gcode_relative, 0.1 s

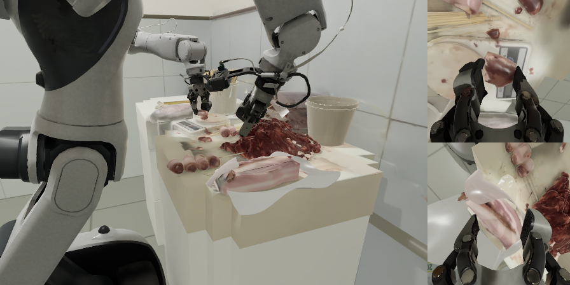R 321 -261 163, -26 39 -88, 49 84 22, 67. L 370 214 91, 6 -20 -98, -96 -29 0, 39. Camera 14 -831 355, 35 87 -34, 93 -37 0

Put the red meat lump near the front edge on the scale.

T1 G91 G1 X0.0 Y0.0 Z0.0 A0.0 B0.0 C0.0 S67.6
T2 G91 G1 X12.2 Y7.8 Z0.8 A0.0 B-0.2 C1.1 S0.0
